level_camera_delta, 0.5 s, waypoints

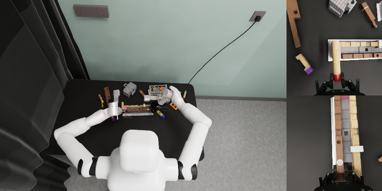R 94 1237 645, -50 87 -3, -6 0 100, 16. L -130 1175 586, 12 91 40, 98 -16 7, 17. Camera 1309, 2 85 53, 100 -3 0

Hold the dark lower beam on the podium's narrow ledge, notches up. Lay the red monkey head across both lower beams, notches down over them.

R497508501500500500496 L500500500500500500483
